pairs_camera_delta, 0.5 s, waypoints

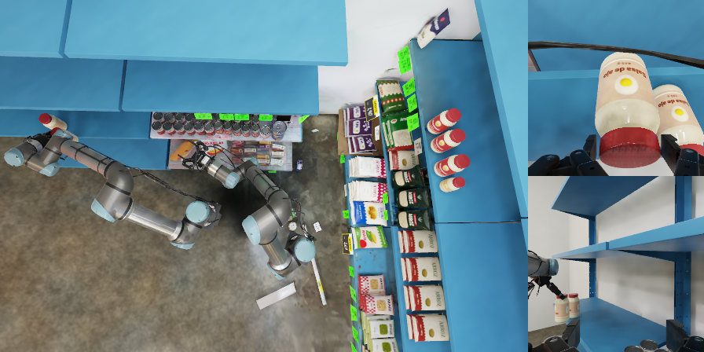R -406 -143 1422, -83 -55 8, 55 -81 20, 88. L -1125 -232 1527, -1 -50 87, -100 -4 -4, 69. Camera 1656, 5 -20 -98

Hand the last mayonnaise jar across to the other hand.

R: position x=+148 y=-57 z=-63 rotation rx=-0.3 ry=+1.7 rz=+8.3 grip=-1 | L: position x=+0 y=+0 z=+0 grip=-40
